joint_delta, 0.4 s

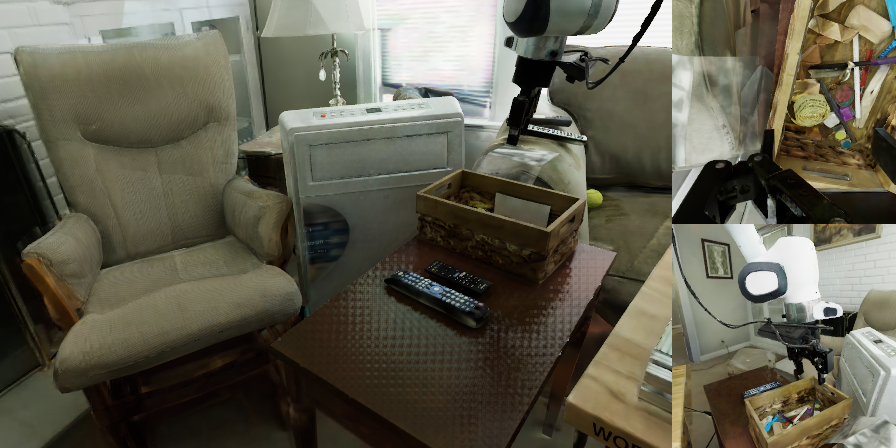R joints -37 18 8 -137 6 162 -47, 459 -248 230, 11 2 -99, -21 98 -1, 70. Camera 38 683 541, 65 -60 -46, -70 -72 -6

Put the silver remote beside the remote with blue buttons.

R371643528729526424318501
